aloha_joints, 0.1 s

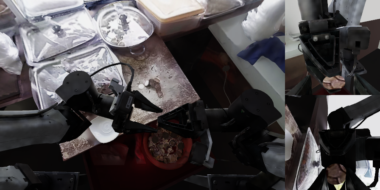R joints 30 71 13 53 -62 -91, 159 -48 190, -3 100 -4, 6 4 100, 23. L joints -40 94 29 63 65 0, 164 -27 193, -26 -97 -1, -97 26 3, 50. Camera 56 -2 566, 42 1 -91, 2 -100 -1
[-0.696, 1.637, 0.507, 1.104, 1.132, 0.000, 0.51, 0.520, 1.243, 0.228, 0.929, -1.078, -1.587, 0.23]

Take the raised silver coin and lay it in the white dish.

[-0.695, 1.636, 0.514, 1.108, 1.134, -0.004, 0.51, 0.515, 1.243, 0.239, 0.936, -1.074, -1.594, 0.19]
